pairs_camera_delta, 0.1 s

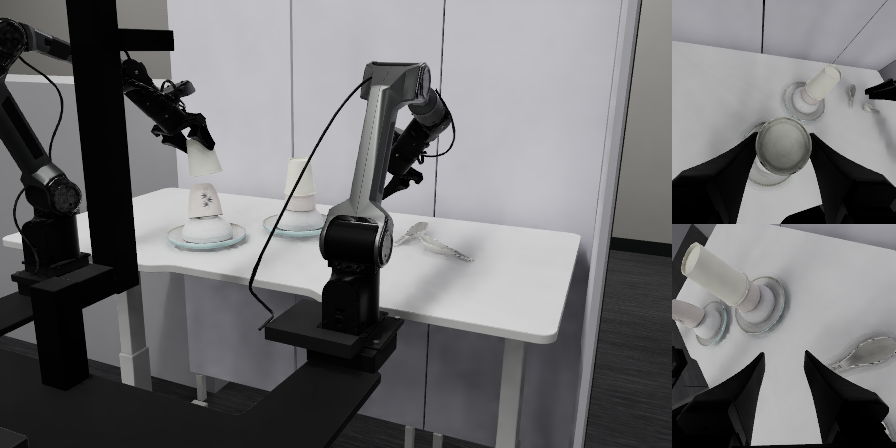R 86 -79 1392, -50 61 62, 87 32 38, 48. L -300 -172 1390, 51 55 66, 82 -9 -56, 58. Camera 426, 1 -96 -27

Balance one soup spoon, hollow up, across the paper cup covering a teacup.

R: position x=+64 y=+39 z=-18 rotation rx=+5.7 ry=-9.7 rz=-18.6 grip=+1 | L: position x=+0 y=+2 z=+0 rotation rx=+8.2 ry=+7.9 rz=+12.1 grip=-2
